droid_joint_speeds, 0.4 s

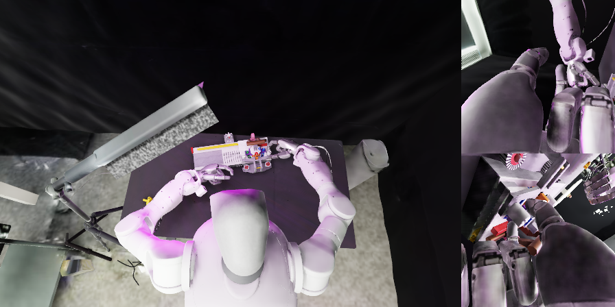R joints 64 -37 17 48 -86 11 28, 556 -166 74, -10 69 -72, -99 -11 3, 30, tips -45 -76 198, -43 -114 198, -26 -79 97, -5 -80 91, 14 -85 82. L joints 42 -47 27 86 -33 26 9, 387 43 178, -37 -89 26, 68 -45 -58, 23, tips -41 85 192, -41 118 192, -22 83 95, -3 85 90, 15 90 78. Camera 7 29 1301, 40 1 -91, 1 -100 -1

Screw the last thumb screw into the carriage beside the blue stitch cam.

[-0.26, -0.25, 0.16, 0.63, 0.22, -0.34, -0.76, 0.66, 0.000, 0.000, 0.000, 0.000, 0.000, 0.000, 0.000, 0.000, 0.000, 0.000, 0.000, 0.000, 0.000, 0.000, 0.000, 0.00, 0.00, 0.00, 0.00, 0.00, 0.00, 0.00, 0.74, 0.000, 0.000, 0.000, 0.000, 0.000, 0.000, 0.000, 0.000, 0.000, 0.000, 0.000, 0.000, 0.000, 0.000, 0.000]
